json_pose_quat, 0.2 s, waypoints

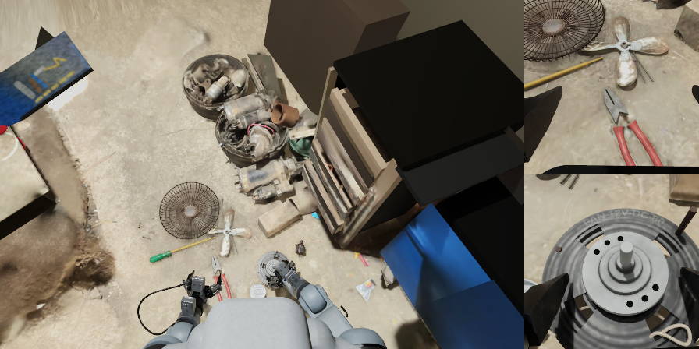R 320 -50 67, 50 43 -75, 65 -76 0, 93. L 287 211 211, 78 -13 -62, -15 -99 2, 101. Camera 56 -19 1521, 44 0 -90, -3 -100 -2
{"right": {"position": [0.320, -0.050, 0.067], "rotation": [0.122, -0.879, -0.321, -0.331], "gripper": 0.093}, "left": {"position": [0.287, 0.211, 0.211], "rotation": [0.040, 0.897, -0.063, 0.436], "gripper": 0.101}}

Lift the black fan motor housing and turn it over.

{"right": {"position": [0.321, -0.048, 0.067], "rotation": [0.121, -0.878, -0.322, -0.334], "gripper": 0.054}}
